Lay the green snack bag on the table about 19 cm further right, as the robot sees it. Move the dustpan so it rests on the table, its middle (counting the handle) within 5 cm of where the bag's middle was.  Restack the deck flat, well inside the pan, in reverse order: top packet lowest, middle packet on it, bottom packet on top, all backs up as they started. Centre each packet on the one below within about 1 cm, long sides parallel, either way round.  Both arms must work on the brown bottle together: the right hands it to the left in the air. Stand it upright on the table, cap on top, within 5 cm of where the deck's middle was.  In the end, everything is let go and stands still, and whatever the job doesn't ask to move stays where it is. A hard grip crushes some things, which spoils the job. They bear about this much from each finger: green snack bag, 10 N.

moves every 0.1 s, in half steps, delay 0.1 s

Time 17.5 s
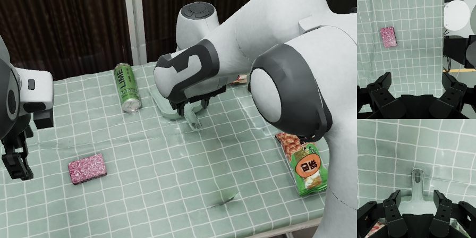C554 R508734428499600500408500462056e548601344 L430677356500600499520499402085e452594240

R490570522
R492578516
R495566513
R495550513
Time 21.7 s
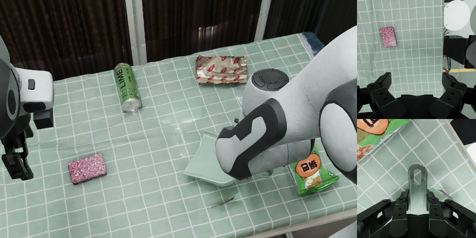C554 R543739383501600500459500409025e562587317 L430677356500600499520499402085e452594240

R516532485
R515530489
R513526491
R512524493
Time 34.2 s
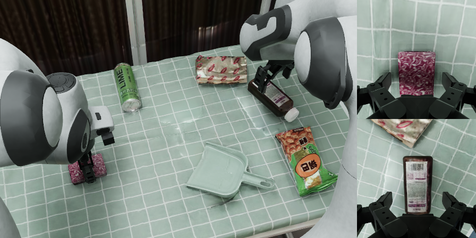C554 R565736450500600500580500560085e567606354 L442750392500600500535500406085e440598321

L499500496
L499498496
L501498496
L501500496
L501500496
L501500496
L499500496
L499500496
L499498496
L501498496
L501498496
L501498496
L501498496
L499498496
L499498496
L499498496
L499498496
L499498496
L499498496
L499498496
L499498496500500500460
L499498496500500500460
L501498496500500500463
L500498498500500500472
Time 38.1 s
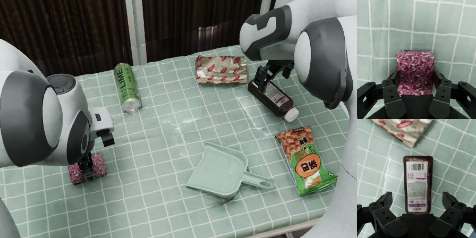C554 R565736450500600500580500560085e566606354 L442750391500600500535500406055e441597319

L516456502500514500490
L546454499500522500490
L571458495498528501490
L585470490498530501490
L596484489496530501490
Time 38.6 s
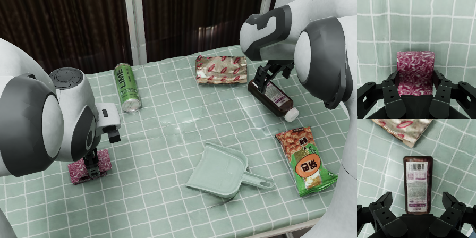C554 R565736450500600500580500560085e566606354 L449744392500600502526502403055e443596316

L598492490496528499490
L595498491496528501490
L594500495496526501490
L596500497496526501490
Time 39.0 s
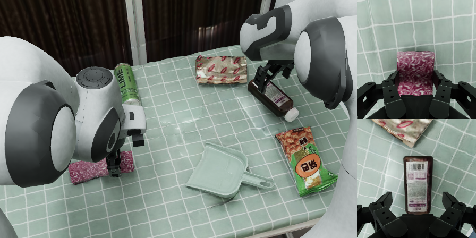C554 R565736450500600500580500560085e566606354 L464743390500600502512501401055e447595315

L599500500496524501490
L600500505496524501490
L601502507496524501490
L603506509496524501490
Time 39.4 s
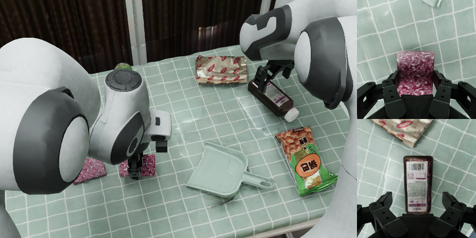C554 R565736450500600500580500560085e566606354 L478742388500600502499502400055e451595315

L604510512496524501490
L604512512496524501490
L606514512494524500490
L606516512494524500490
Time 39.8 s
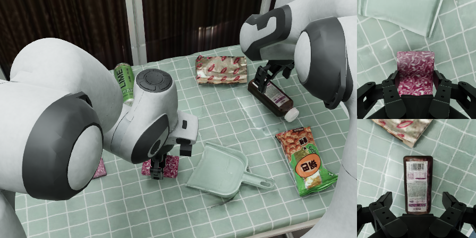C554 R565736450500600500580500560085e567606354 L493741388500600502486502401055e455596316

L608516513494524500490
L608516513496522501490
L608516513496522501490
L606516512496522501490
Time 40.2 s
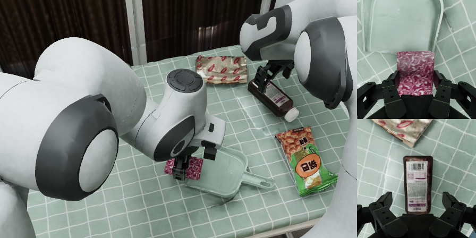C554 R565736450500600500580500560085e566606354 L507741388500600502474502403055e459598318

L600516511494522500490
L579516514494516500490
L563526514494512500490
L550536515496510501490
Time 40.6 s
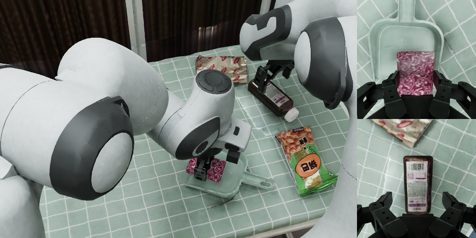C554 R565736450500600500580500560085e566606354 L519741387501600502466502406055e463601321

L544540513495510503490
L540540512495508503490
L536536513496506501490
L525534515
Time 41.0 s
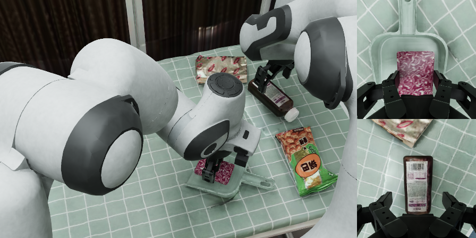C554 R565736450500600500580500560085e566606354 L524745387500600501461501408055e465603323

L517532515
L513534516
L511534515
L513536516
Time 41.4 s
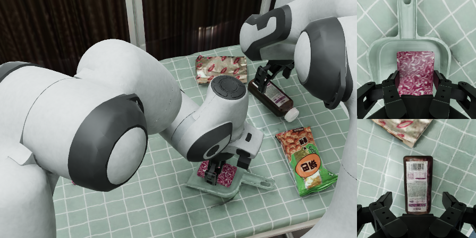C554 R565736450500600500580500560085e566606354 L524747387500600500460500408055e466605325

L515530514
L515524516
L515520516
L515516516
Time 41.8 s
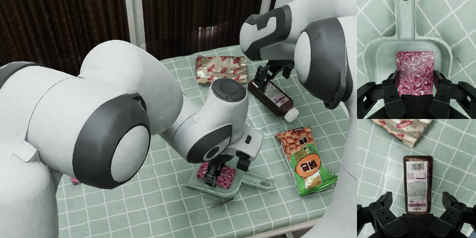C554 R565736450500600500580500560085e566606354 L524749387500600500460500408055e467606326

L515516516
L515516516
L513516514
L510514511
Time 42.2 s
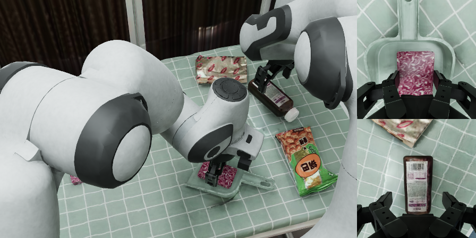C554 R565736450500600500580500560085e566606354 L525749388500600500460500408055e467607327

L508512510
L506510508
L504508507
L504506507
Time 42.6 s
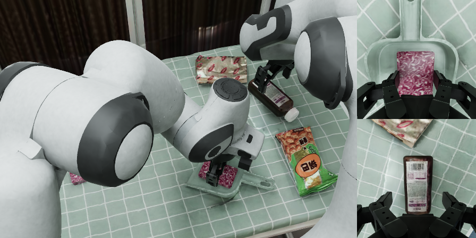C554 R565736450500600500580500560085e566606354 L526750388500600500461500408055e467608328

L505504505
L505504505
L505506505
L505506505
L505506505
L505506505
L505506505
L503504505
L503504503
hold
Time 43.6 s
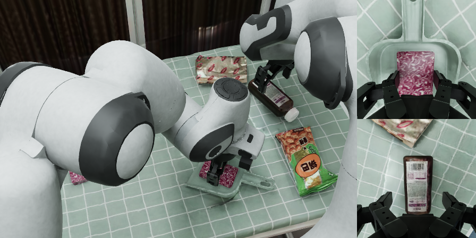C554 R565736450500600500580500560085e566606354 L526751389500600500461500408055e468608328

hold
hold
hold
hold
L498498500500500500518
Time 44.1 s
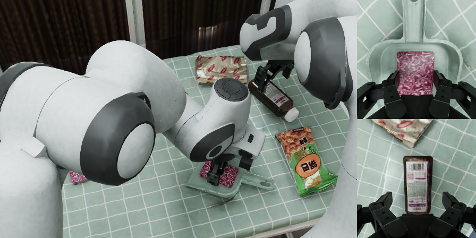C554 R565736450500600500580500560085e566606354 L526751389500600500461500408055e468608329

L498498500500500500518
L498498500500500500518
L498498500500500500509
hold
